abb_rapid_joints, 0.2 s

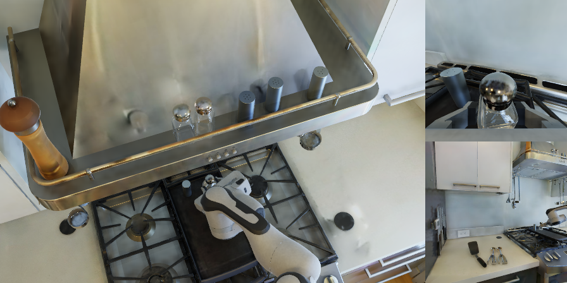R joints 105 -74 -116 -109 19 186 -52, 686 -224 116, 81 29 -50, 34 -94 1, 44. Camera -1 -2 1566, 50 -17 -85, -33 -94 -1
MoveAbsJ [104.6,-73.6,-116.0,-108.7,18.8,186.3,-51.8], vmax, fine, tool0;
g_MoveTo 44.1;

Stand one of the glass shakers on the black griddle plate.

MoveAbsJ [104.3,-73.8,-115.7,-109.0,18.8,186.4,-51.7], vmax, fine, tool0;
g_MoveTo 69.3;
